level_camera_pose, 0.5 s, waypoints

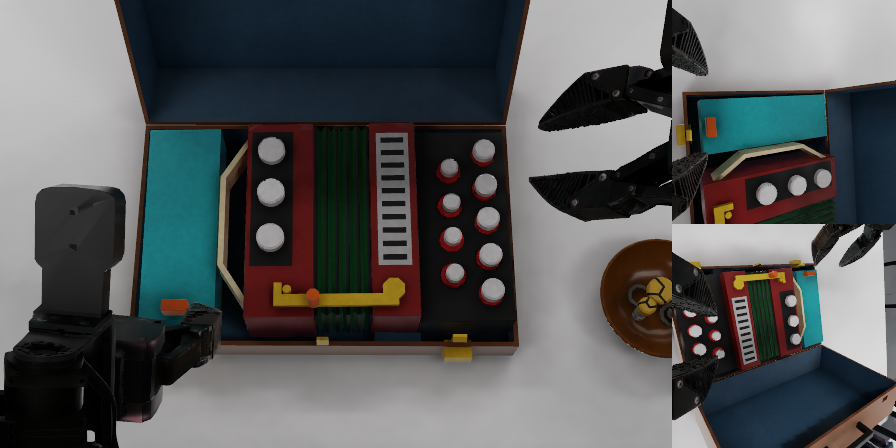R 141 639 297, -63 74 23, 22 -11 97, 37. L -159 764 223, 3 85 53, 100 1 -7, 71. Camera 861, -1 93 36, 100 1 0
R535660324437574523522489597037 L460691306503585553600501493071

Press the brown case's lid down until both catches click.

R527655336440577523517484597038 L452685301509588546598502478071
